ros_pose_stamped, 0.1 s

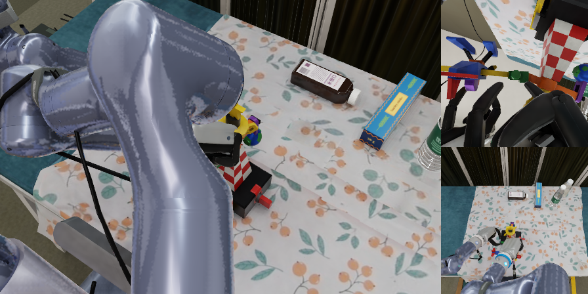R 296 -16 208, -24 5 -97, 96 -11 -24, 39, tips -36 64 129, -37 124 136, -33 84 80, -50 84 71, -68 90 65. L 367 60 169, -22 -86 -46, 94 -5 -34, 28, tips 46 65 129, 50 116 135, 39 83 79, 54 84 68, 70 91 59. Camera 9 -247 822, 48 32 -82, 55 -83 0
right_pose: {position: {x: 0.2962, y: -0.0163, z: 0.2084}, orientation: {x: -0.741, y: -0.660, z: 0.072, w: 0.101}}
right_gripper: {position: 0.0386}
right_thumb: {thumb_x: -0.0364, thumb_y: 0.0644, thumb_z: 0.1294}
right_index: {index_x: -0.0365, index_y: 0.1242, index_z: 0.1362}
right_middle: {middle_x: -0.0332, middle_y: 0.0838, middle_z: 0.0795}
right_ring: {ring_x: -0.0497, ring_y: 0.0842, ring_z: 0.0713}
right_little: {little_x: -0.0677, little_y: 0.0897, little_z: 0.0645}
left_pose: {position: {x: 0.3669, y: 0.0601, z: 0.1694}, orientation: {x: 0.558, y: 0.647, z: -0.465, w: 0.232}}
left_gripper: {position: 0.0276}
left_thumb: {thumb_x: 0.0461, thumb_y: 0.0654, thumb_z: 0.1292}
left_index: {index_x: 0.0500, index_y: 0.1158, index_z: 0.1350}
left_middle: {middle_x: 0.0392, middle_y: 0.0831, middle_z: 0.0795}
left_ring: {ring_x: 0.0539, ring_y: 0.0845, ring_z: 0.0684}
left_little: {little_x: 0.0699, little_y: 0.0913, little_z: 0.0589}

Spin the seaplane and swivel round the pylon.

right_pose: {position: {x: 0.2961, y: -0.0163, z: 0.2086}, orientation: {x: -0.741, y: -0.660, z: 0.072, w: 0.101}}
right_gripper: {position: 0.0462}
right_thumb: {thumb_x: -0.0364, thumb_y: 0.0646, thumb_z: 0.1294}
right_index: {index_x: -0.0365, index_y: 0.1234, index_z: 0.1360}
right_ring: {ring_x: -0.0498, ring_y: 0.0842, ring_z: 0.0713}
left_pose: {position: {x: 0.3673, y: 0.0629, z: 0.1694}, orientation: {x: 0.559, y: 0.647, z: -0.463, w: 0.234}}
left_gripper: {position: 0.0347}
left_thumb: {thumb_x: 0.0461, thumb_y: 0.0656, thumb_z: 0.1291}
left_middle: {middle_x: 0.0393, middle_y: 0.0831, middle_z: 0.0796}
